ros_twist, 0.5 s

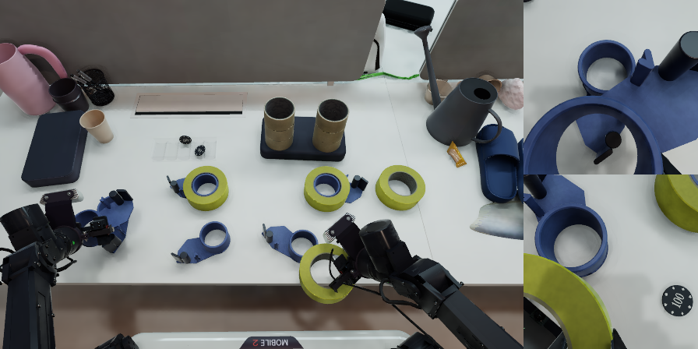R 216 -166 116, 43 34 -84, 63 -77 1, 27. L 278 420 145, 61 10 -79, 17 -99 0, 75. Camera -8 -1 849, 51 2 -86, 0 -100 -2

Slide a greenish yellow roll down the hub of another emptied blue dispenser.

right_twist: {linear: {x: 0.000, y: 0.000, z: -0.001}, angular: {x: -0.01, y: 0.00, z: 0.00}}
right_gripper: {position: 0.010}
left_twist: {linear: {x: 0.000, y: 0.000, z: 0.002}, angular: {x: 0.00, y: 0.00, z: 0.00}}
left_gripper: {position: 0.061}
